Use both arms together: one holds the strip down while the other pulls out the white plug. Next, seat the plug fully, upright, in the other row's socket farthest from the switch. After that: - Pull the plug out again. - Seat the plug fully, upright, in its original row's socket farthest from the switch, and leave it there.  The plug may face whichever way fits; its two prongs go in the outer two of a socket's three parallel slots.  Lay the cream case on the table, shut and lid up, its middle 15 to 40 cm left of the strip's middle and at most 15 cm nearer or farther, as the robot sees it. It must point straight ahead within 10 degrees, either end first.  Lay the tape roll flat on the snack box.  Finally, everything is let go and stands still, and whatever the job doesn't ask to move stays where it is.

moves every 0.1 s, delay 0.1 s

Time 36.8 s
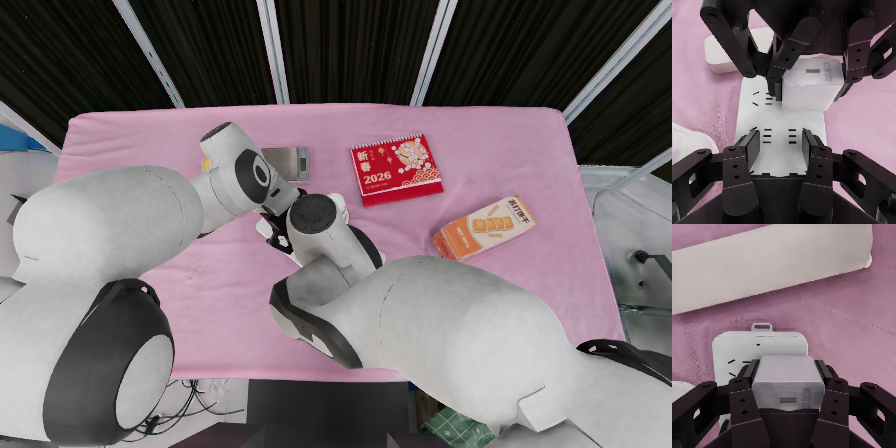C569 R491709301500600499436500423047e538567231 L485710314546579460436498423040e439579253

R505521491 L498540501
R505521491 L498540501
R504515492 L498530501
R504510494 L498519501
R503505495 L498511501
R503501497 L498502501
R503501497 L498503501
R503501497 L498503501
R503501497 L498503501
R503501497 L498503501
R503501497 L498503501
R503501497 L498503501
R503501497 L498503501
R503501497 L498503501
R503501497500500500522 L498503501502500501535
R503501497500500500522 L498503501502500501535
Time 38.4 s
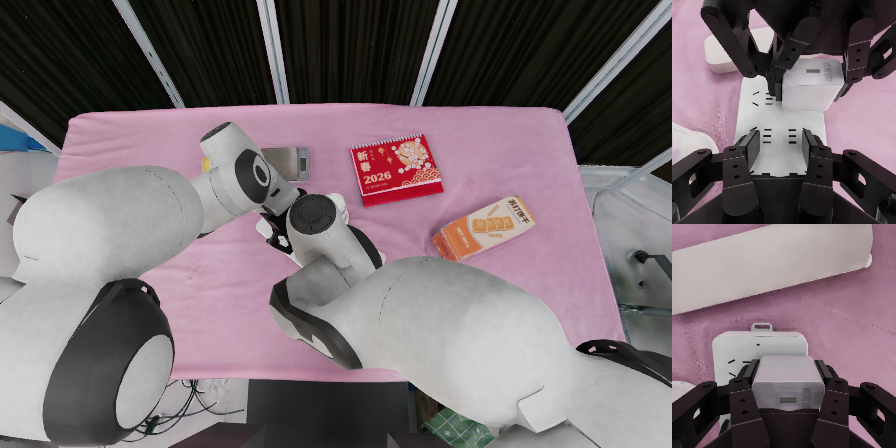C569 R491709301500600500436500423047e538567231 L485710314546579460436498423043e439579253

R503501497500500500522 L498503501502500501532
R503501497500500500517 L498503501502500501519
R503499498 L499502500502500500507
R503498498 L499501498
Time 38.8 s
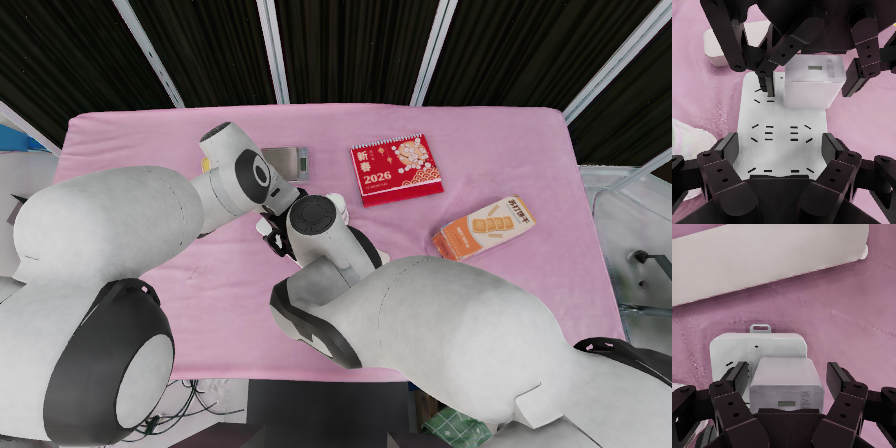C569 R491710300500600499436499423069e538567231 L485710315546580461436499423074e439579253

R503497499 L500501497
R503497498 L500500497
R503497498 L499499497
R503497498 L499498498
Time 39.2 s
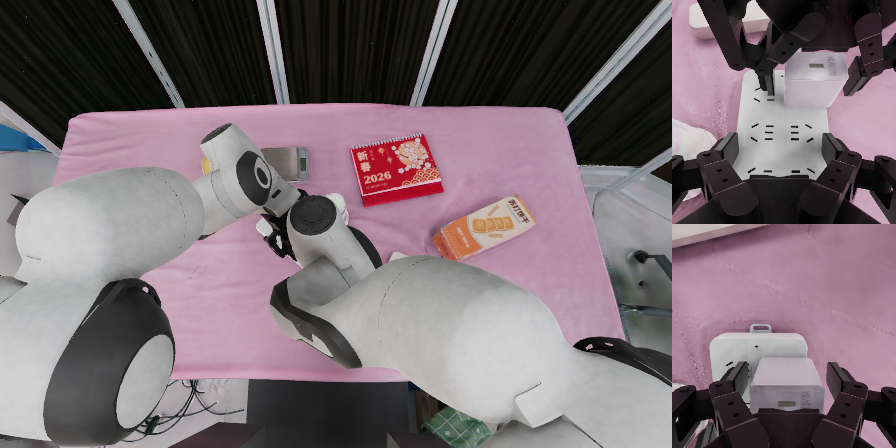C569 R491710300500600499436499423069e538567231 L485711315546580461436499423075e439579253

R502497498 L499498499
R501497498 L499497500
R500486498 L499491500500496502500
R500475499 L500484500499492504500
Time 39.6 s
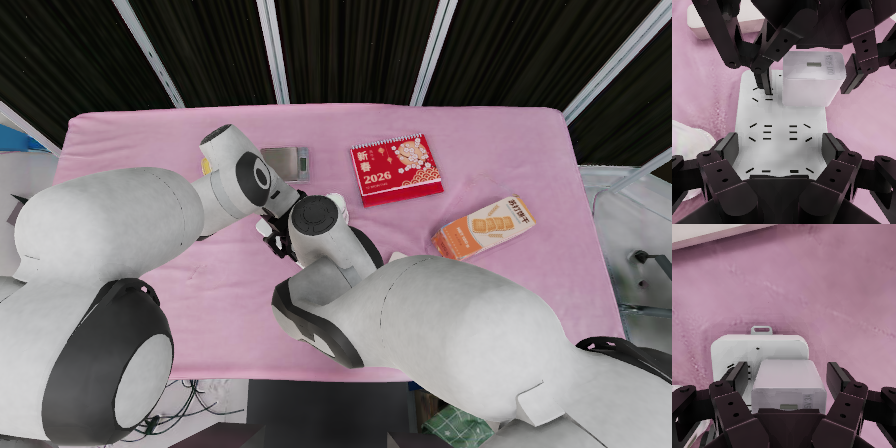C569 R492710300500600499436499423069e538567231 L485711315546580461436500423075e439579253

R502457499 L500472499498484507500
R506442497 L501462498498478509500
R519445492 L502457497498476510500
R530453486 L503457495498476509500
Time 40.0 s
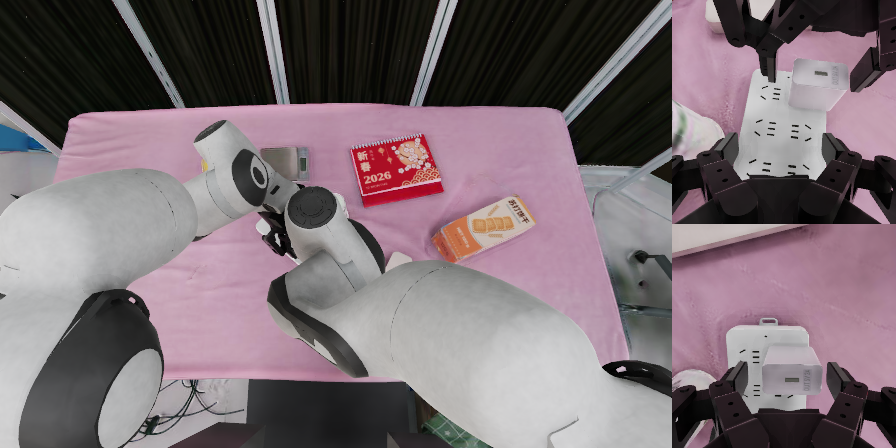C569 R492698302501600501437501423069e540563224 L484704316545583468449494414075e439574248

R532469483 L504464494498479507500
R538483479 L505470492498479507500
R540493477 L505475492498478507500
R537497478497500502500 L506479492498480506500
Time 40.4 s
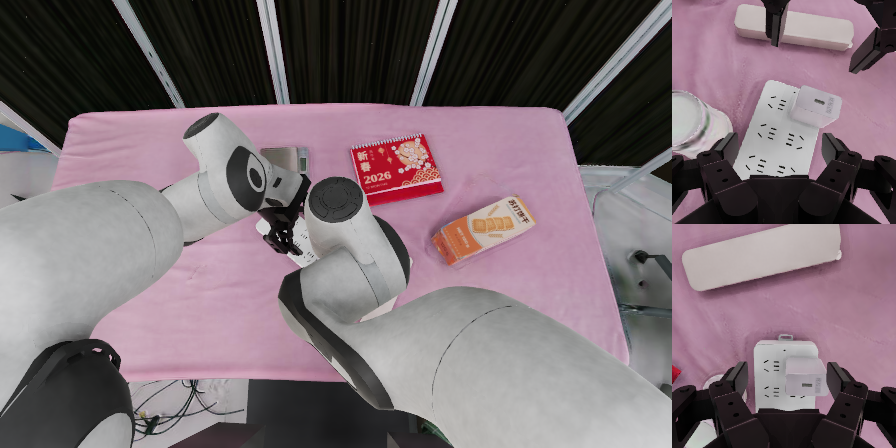C569 R504691299502600501437502423069e544557215 L485695316543587475467490406075e439567239

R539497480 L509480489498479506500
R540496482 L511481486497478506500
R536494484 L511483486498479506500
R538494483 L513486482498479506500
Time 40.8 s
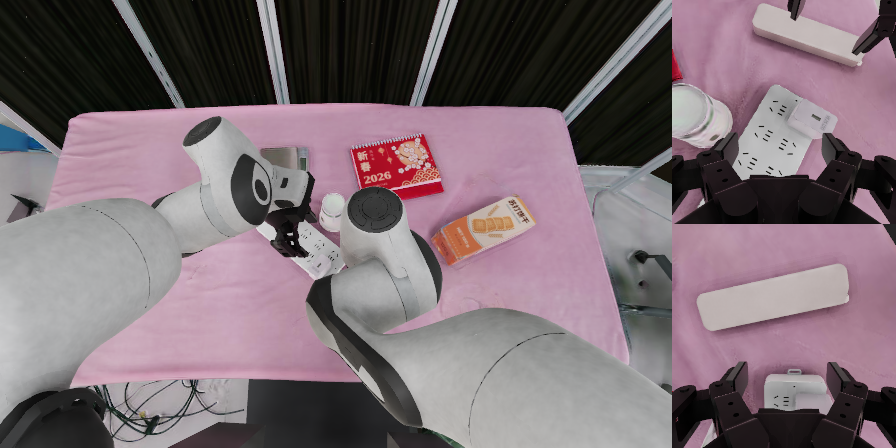C569 R517692294502600499437501422069e547555210 L487691313540590482485487402075e440563233

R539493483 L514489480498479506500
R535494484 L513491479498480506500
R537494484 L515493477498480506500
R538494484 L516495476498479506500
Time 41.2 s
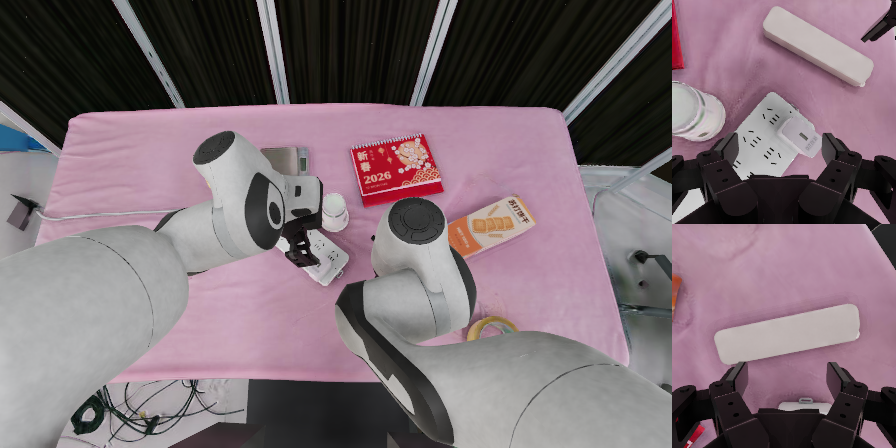C569 R528692290502600499437501422069e549554205 L490690309537592487501485401075e441560227

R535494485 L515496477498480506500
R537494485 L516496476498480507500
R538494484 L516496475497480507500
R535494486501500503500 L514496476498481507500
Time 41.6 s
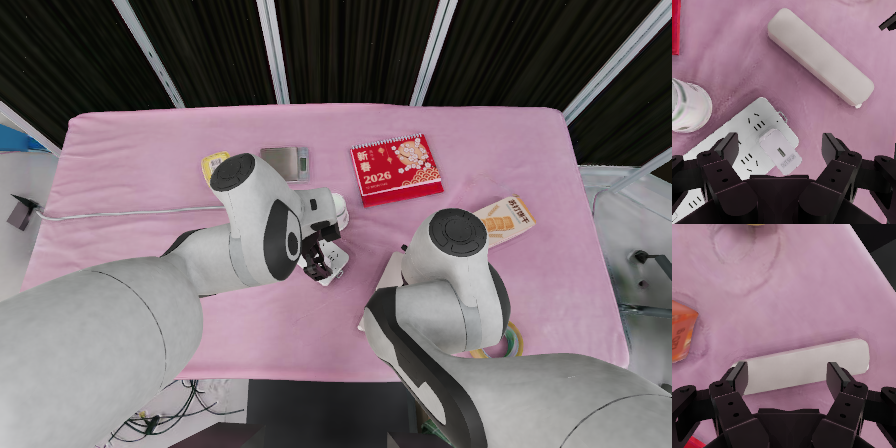C569 R540692286502600499437501422069e551553200 L495690303533594492520485403075e443558222

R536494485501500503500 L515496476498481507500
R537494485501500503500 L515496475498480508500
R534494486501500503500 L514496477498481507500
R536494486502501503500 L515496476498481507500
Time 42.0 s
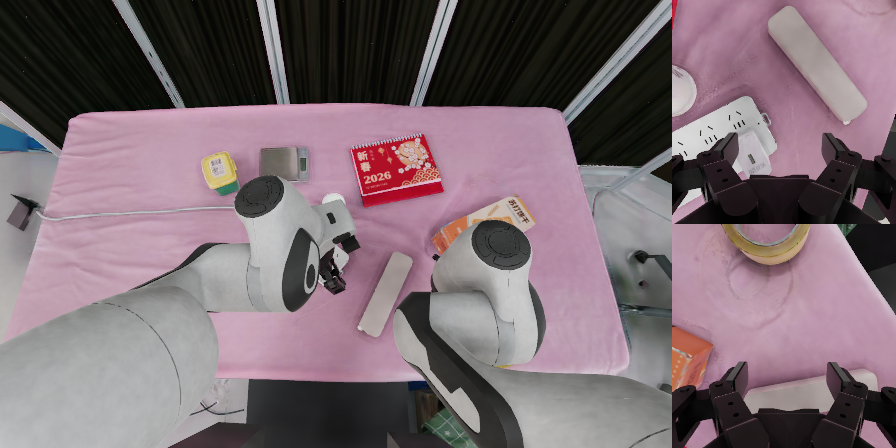C569 R553692282502600498437500422069e553552196 L500691297527596495539485409075e444557218

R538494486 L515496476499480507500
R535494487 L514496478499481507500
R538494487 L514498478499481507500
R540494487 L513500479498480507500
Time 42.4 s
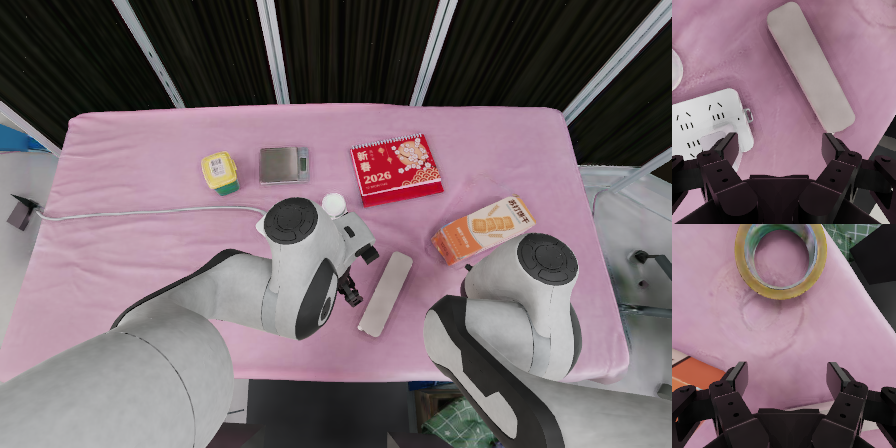C569 R566692278501600499436500423069e555551192 L505691290519598499557488418075e445556215

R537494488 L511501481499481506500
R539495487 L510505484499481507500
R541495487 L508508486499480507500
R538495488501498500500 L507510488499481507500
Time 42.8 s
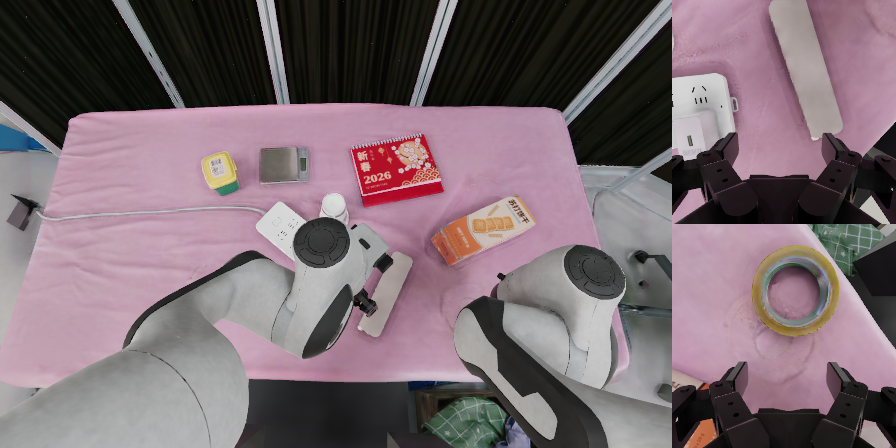C569 R577692274500600499436499423069e557551190 L508693285513599500569491428075e446556214

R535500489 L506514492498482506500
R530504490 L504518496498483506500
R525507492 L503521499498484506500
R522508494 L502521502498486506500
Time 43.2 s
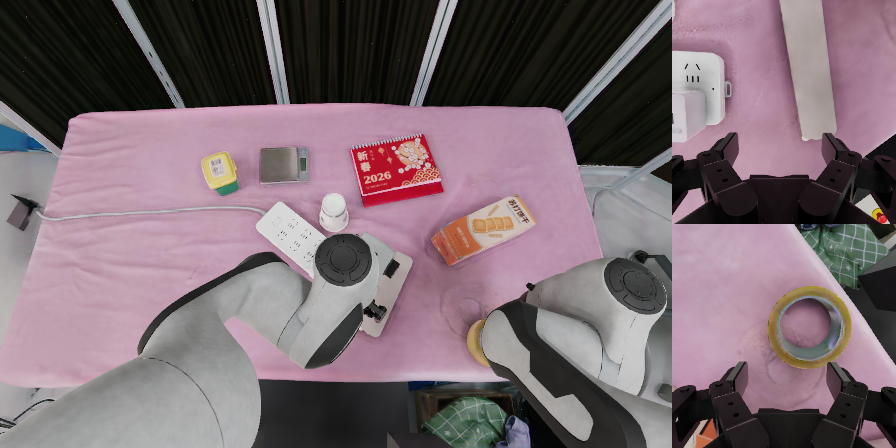C569 R587692271500600500436500423069e558551190 L509695281507600501580495440075e448556214

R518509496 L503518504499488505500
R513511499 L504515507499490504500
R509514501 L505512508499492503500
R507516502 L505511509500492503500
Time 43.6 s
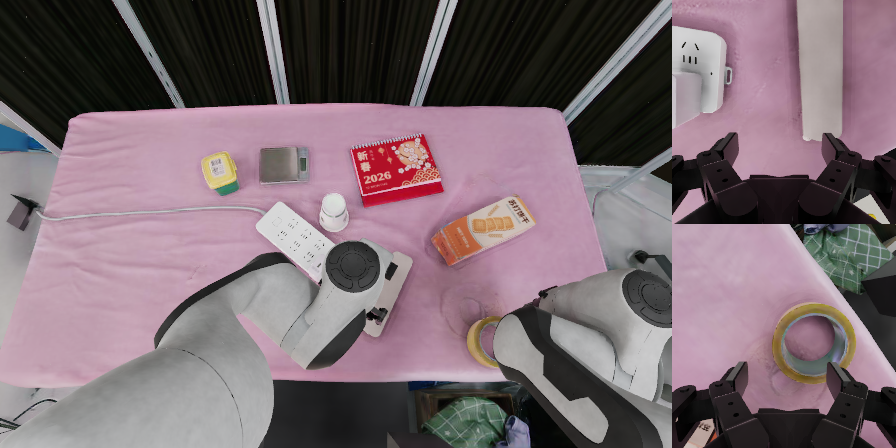C569 R591693269500600501436501423069e559551190 L508699280503600500585497448075e450557216

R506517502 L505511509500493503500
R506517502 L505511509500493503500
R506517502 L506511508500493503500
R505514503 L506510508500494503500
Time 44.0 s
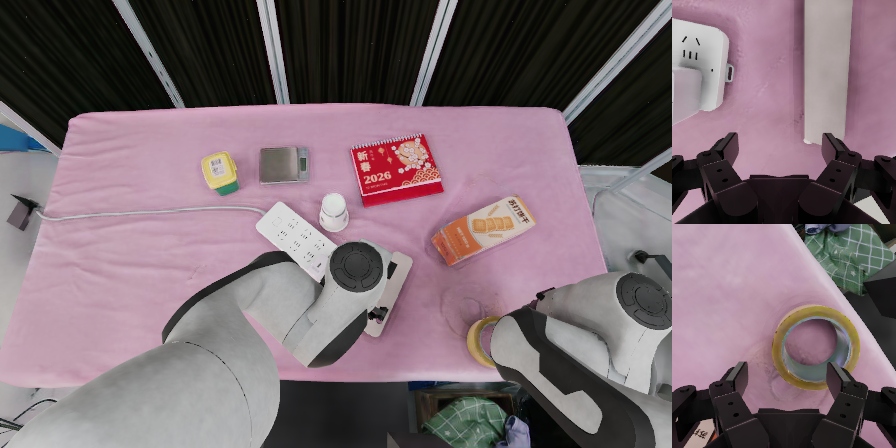C569 R592696268501600501437501423069e560552193 L508701280502600500588498452075e451558218

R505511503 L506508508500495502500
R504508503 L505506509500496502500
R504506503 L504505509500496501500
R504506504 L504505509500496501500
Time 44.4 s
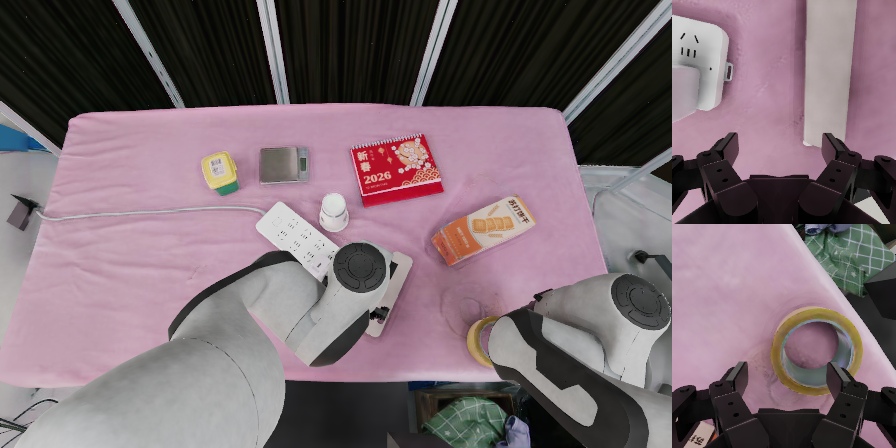C569 R592698268501600500437501422069e561552195 L509702280501600500588499453075e452559218

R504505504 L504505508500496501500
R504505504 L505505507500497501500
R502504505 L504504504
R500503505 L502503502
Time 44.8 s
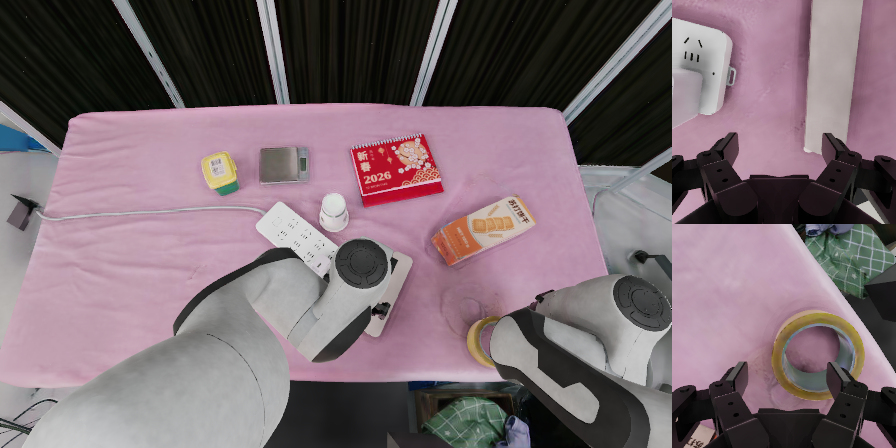C569 R593699268501600500437500422069e561552196 L510703282501600500590499456075e453560220

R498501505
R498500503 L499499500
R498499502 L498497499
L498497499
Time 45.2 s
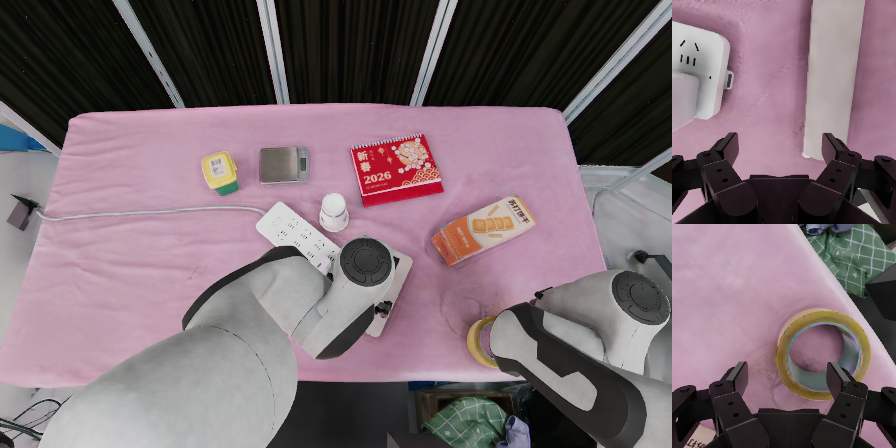C569 R593700269500600500437500422069e562552198 L510704282500600500590500456075e454560220

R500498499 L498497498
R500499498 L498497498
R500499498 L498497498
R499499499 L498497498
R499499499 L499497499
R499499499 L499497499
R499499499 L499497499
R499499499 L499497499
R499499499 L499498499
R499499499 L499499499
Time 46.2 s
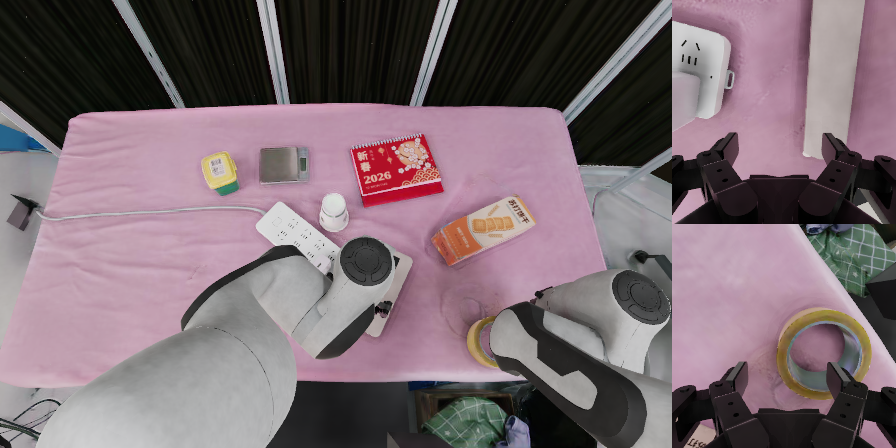C569 R593700269500600500437500422069e562552198 L510703282500600500590500456075e454560220

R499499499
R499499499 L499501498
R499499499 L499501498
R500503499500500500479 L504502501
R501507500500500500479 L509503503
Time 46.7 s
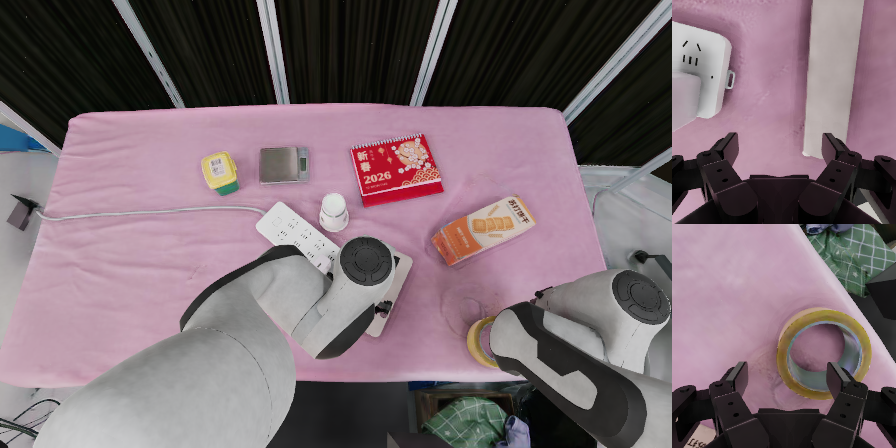C569 R593700269500600500437500422069e562552198 L510703282500600500590500456075e454560220

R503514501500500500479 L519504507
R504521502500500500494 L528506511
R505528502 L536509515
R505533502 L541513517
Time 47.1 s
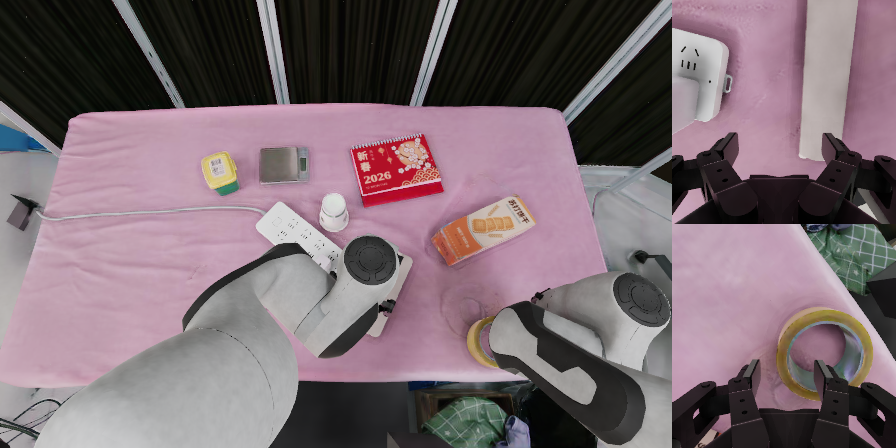C569 R593702269499600501437500422048e562553201 L513701283501600501590500456075e455561221

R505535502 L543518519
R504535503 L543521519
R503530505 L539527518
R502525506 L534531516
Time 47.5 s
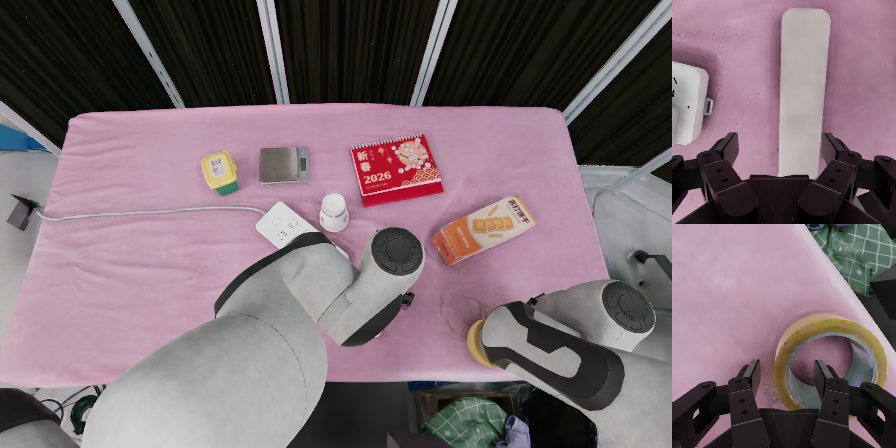C569 R594710268499600501437500423048e564555209 L523703287501600501590500456075e460564224

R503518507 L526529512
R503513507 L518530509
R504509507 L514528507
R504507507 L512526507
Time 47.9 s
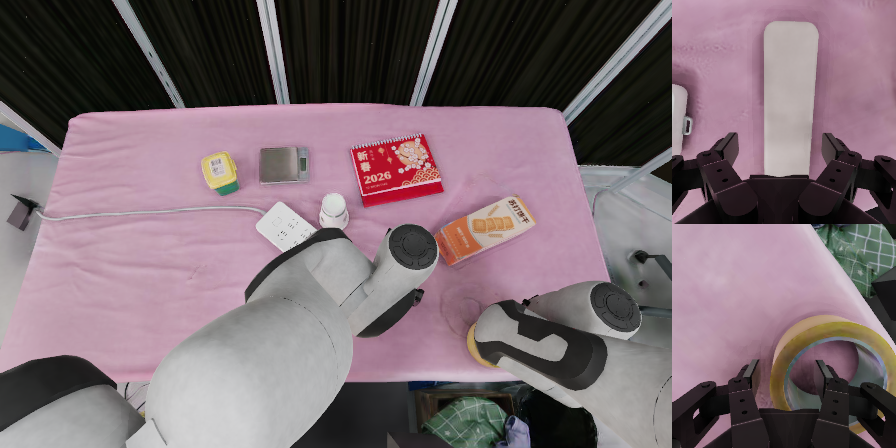C569 R594713268499600500437499422048e565557213 L526709289499600499590500456075e464568228

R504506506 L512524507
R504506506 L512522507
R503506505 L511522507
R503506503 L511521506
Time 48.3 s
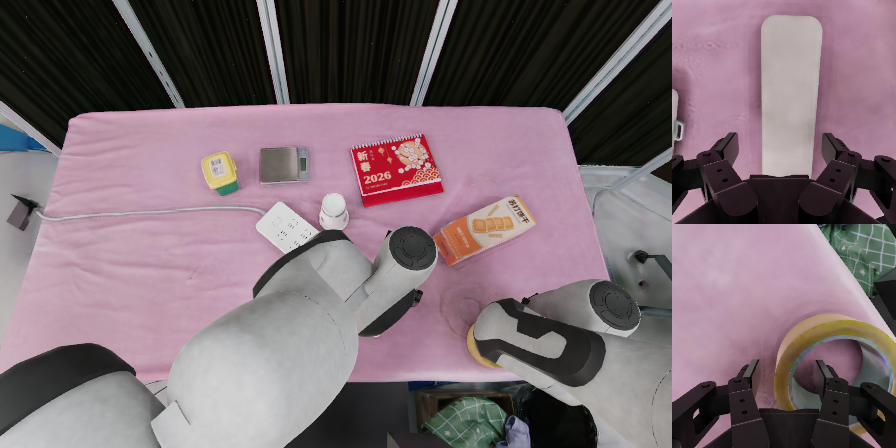C569 R594713270500600500437500422048e565557215 L527712289499600499590500456075e466570230

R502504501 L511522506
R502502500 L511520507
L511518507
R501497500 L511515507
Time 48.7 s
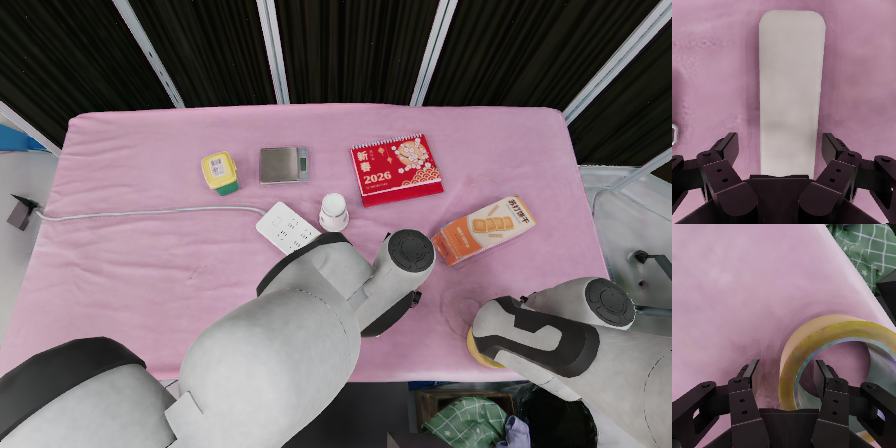C569 R594715270500600500437500422048e566558217 L527715288499600499590500456075e467571231

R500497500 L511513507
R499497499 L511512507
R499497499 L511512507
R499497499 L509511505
